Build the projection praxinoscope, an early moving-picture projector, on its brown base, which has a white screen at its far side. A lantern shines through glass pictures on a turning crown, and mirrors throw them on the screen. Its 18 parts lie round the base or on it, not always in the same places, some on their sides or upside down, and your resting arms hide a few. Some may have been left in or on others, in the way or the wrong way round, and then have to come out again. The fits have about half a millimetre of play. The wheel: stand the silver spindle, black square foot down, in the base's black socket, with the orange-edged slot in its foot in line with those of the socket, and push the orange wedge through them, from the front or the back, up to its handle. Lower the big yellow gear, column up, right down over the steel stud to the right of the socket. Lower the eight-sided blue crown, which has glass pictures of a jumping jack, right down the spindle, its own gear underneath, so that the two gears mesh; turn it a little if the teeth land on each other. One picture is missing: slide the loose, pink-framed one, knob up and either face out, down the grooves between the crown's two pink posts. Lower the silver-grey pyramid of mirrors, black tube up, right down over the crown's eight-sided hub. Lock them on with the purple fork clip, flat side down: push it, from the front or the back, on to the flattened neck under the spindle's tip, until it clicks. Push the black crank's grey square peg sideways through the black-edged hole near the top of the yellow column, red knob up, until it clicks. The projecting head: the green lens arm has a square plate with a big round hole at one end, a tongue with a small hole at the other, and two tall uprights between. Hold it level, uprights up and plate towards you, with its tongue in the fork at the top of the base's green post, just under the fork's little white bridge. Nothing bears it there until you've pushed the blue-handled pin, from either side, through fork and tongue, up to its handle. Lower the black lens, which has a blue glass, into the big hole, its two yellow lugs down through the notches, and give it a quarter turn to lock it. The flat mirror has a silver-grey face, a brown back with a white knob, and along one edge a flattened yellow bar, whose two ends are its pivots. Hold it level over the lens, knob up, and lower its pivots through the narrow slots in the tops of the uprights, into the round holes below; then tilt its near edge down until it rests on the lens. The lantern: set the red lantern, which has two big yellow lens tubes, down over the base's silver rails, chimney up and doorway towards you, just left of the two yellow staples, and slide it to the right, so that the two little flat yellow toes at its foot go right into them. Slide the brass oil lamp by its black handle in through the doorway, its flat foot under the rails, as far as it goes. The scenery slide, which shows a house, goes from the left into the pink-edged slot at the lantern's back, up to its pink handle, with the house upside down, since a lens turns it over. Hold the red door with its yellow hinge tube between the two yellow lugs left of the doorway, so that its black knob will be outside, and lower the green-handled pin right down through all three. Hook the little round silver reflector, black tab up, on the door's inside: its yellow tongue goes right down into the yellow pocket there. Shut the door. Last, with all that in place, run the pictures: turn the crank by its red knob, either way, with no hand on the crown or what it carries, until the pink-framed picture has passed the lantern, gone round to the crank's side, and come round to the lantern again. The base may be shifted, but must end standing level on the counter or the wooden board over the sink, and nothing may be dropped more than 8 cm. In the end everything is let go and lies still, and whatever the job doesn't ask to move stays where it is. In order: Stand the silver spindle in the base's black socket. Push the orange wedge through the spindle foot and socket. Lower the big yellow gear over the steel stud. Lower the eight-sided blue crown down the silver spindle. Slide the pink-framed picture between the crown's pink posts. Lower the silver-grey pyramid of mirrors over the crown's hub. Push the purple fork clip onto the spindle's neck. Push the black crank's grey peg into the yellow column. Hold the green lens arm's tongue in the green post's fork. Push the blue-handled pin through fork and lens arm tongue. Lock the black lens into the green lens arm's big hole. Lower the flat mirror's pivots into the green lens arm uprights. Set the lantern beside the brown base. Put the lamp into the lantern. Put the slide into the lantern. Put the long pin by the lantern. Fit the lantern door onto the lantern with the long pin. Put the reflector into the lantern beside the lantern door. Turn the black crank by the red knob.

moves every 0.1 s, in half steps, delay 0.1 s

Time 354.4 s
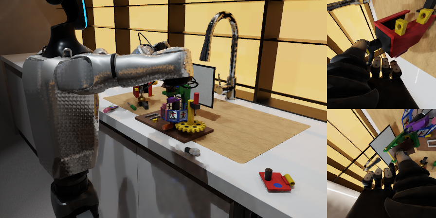C519 R501537470552571548510551414023e503519392 L472545541592527527472500596021e408540491

L496450502
L494458502
L494462504
L494476504
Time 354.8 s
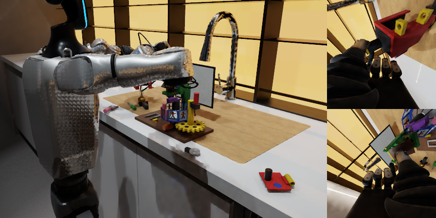C519 R501537470552571548510551414023e503519392 L472536541593527527472500596021e409536492

L494488504
L494496504
L496494504
L496496504
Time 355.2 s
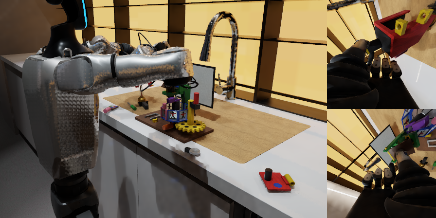C519 R501537470552571548510551414023e503519392 L472535541592527527472500596021e410535492

L496496504
L496494504
L498496502
hold
hold
